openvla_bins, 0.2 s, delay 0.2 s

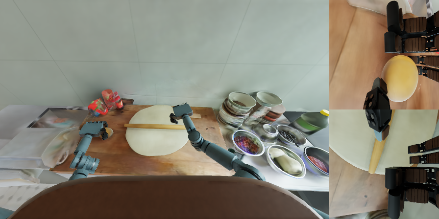R 95 65 814, 12 73 67, -24 68 -70, 69, tips -74 -66 114, -89 -143 119, -69 -160 116, -14 -82 62, 5 -92 53. L -431 175 794, -2 78 62, -50 -55 67, 74, tips -71 67 111, -91 158 115, -63 161 113, -12 82 61, 8 91 52. Base. Camera 717, 0 -71 -71

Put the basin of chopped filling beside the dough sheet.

128 128 128 128 128 128 126 128 128 128 128 128 128 128 128 128 128 128 128 128 128 128 128 128 128 128 128 128 194 128 127 128 127 131 127 127 131 127 128 128 128 128 128 128 128 128 128
